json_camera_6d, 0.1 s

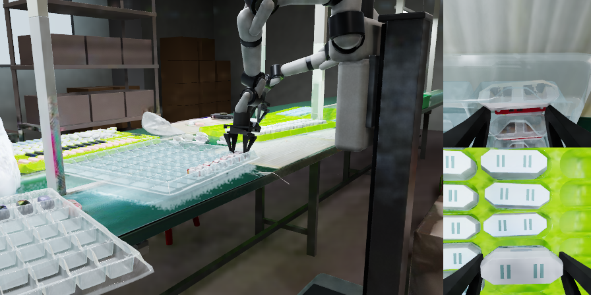R 151 -132 1843, -25 97 -4, -66 -14 74, 65. L 57 17 1304, -9 99 6, 84 11 -53, 48. Camera 304, -1 -98 -20
{"right": {"position": [0.151, -0.132, 1.843], "rotation": [-0.707, -0.211, -0.675, -0.661, -0.141, 0.737], "gripper": 0.065}, "left": {"position": [0.057, 0.017, 1.304], "rotation": [0.535, -0.003, 0.845, 0.840, 0.107, -0.532], "gripper": 0.048}}

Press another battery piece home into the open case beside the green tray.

{"right": {"position": [0.151, -0.132, 1.843], "rotation": [-0.707, -0.211, -0.675, -0.661, -0.141, 0.737], "gripper": 0.059}, "left": {"position": [0.063, 0.016, 1.312], "rotation": [0.535, -0.008, 0.845, 0.841, 0.102, -0.532], "gripper": 0.047}}
